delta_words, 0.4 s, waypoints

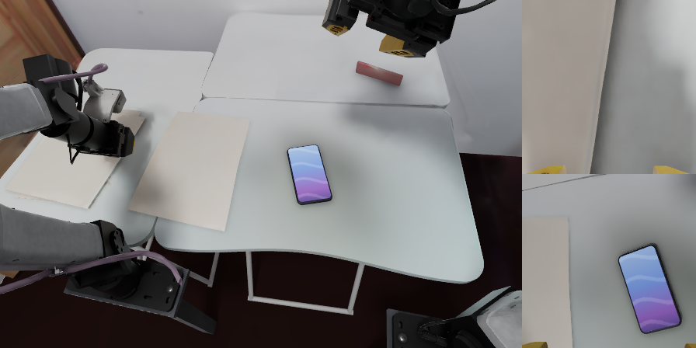R 103 228 333, -19 84 51, 93 33 -19, 52. L -346 500 409, -2 89 45, 99 8 -12, 32. Camera 554, -7 84 54, 100 8 0

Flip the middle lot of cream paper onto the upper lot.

R right 0 close 1 L left 155 up 4 away 39 tipaway 2 cw 7 tipright 5 open 1
